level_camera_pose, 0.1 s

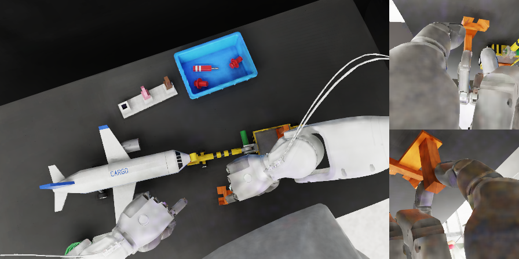R 118 921 30, 0 99 -13, 100 1 8, 10, tips -38 -90 191, -35 -106 191, -19 -80 96, 0 -82 92, 20 -87 81. L -44 863 -20, 33 94 10, 38 -23 90, 26, tips -43 83 195, -40 115 196, -17 78 100, 1 80 93, 21 83 84. Camera 998, 0 98 20, 100 0 0
R530730258500599487600501508010t500500500i500500500m500500500r500500500l500500500 L489716245533594510538477590026t500500500i500500500m500500500r500500500l500500500

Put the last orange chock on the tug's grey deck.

R532729259499599487600501500000 L489716245532594510538477590029t500501500i500499500
